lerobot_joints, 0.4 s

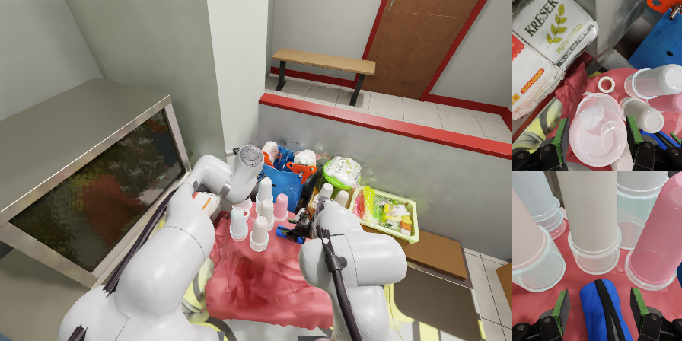R joints 45 18 -45 -143 108 124 -147, 520 -120 96, 44 70 -56, 85 -53 1, 71. L joints -2 -15 -18 -125 17 130 -50, 546 109 394, 43 17 -89, 39 -92 1, 64. Camera -47 26 1111, 69 2 -73, 4 -100 1
{"right_j1.pos": 45.2, "right_j2.pos": 18.4, "right_j3.pos": -45.1, "right_j4.pos": -142.8, "right_j5.pos": 108.2, "right_j6.pos": 124.3, "right_j7.pos": -146.8, "right_grip.pos": 81, "left_j1.pos": -1.8, "left_j2.pos": -15.4, "left_j3.pos": -17.7, "left_j4.pos": -125.1, "left_j5.pos": 16.9, "left_j6.pos": 129.7, "left_j7.pos": -50.0, "left_grip.pos": 73}

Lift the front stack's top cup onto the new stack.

{"right_j1.pos": 45.2, "right_j2.pos": 16.0, "right_j3.pos": -45.1, "right_j4.pos": -143.5, "right_j5.pos": 105.6, "right_j6.pos": 125.6, "right_j7.pos": -145.5, "right_grip.pos": 80, "left_j1.pos": -1.8, "left_j2.pos": -20.1, "left_j3.pos": -16.1, "left_j4.pos": -132.3, "left_j5.pos": 16.2, "left_j6.pos": 133.5, "left_j7.pos": -48.3, "left_grip.pos": 73}
